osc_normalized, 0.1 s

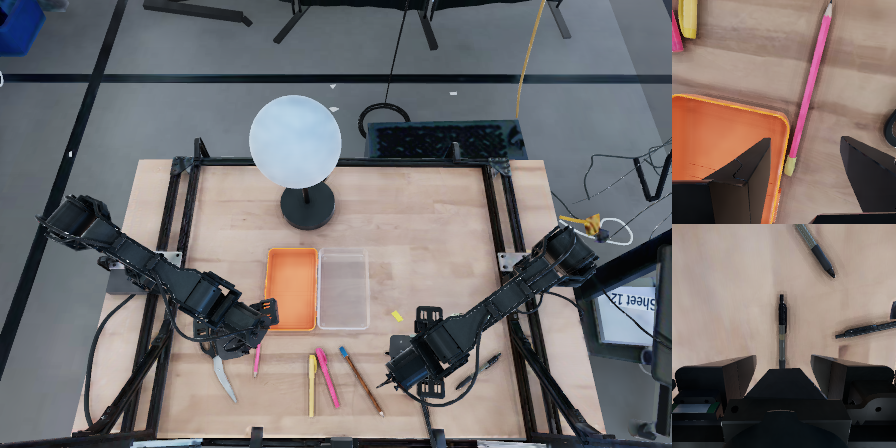R -181 -189 88, 3 -4 -100, -100 6 -4, 57. L -128 206 106, -4 -17 -99, -18 97 -16, 40. Camera -296 2 1033, 41 1 -91, 1 -100 -1

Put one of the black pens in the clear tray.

[0.000, 0.000, 0.000, 0.000, 0.000, 0.000, -0.41, -0.036, -0.002, -0.024, 0.081, 0.020, -0.099, 0.02]
